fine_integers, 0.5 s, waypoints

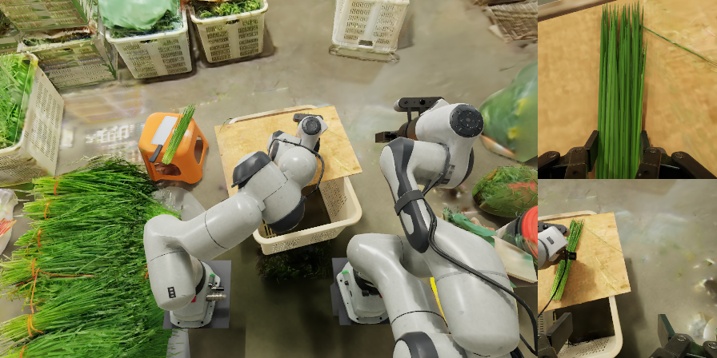R 350 -360 407, 48 -2 -88, 0 -100 3, 88. L 602 -130 19, 41 -4 -91, -11 -99 0, 45. Camera -197 45 1205, 46 -1 -89, -2 -100 0
34956,-36034,40680,30170,88,7758,8780,60240,-13041,1934,30439,-1697,6612,4513

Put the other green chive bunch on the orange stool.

34956,-36032,40682,30170,88,7760,8780,60118,-12034,5622,30471,-1689,6447,490
